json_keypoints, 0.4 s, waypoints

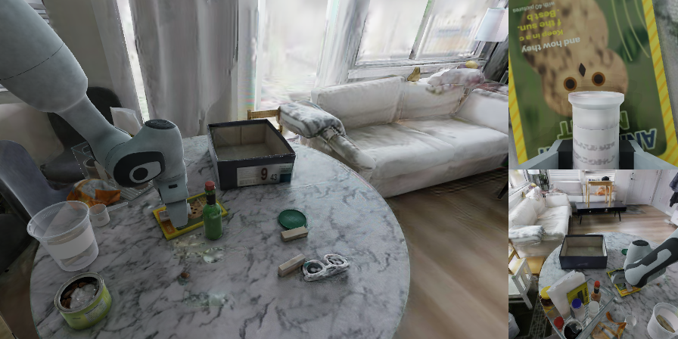R 559 -17 26, 0 1 -100, -52 -85 -1, 28. Camera 216 -516 568, 69 46 -56, 57 -82 3
{"arm": {"points": [559.5, -18.4, 146.1, 571.7, 3.4, 26.3, 546.7, -37.7, 26.0]}}

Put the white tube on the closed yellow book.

{"arm": {"points": [561.0, -19.3, 146.2, 577.1, 9.1, 26.1, 542.6, -46.6, 26.2]}}
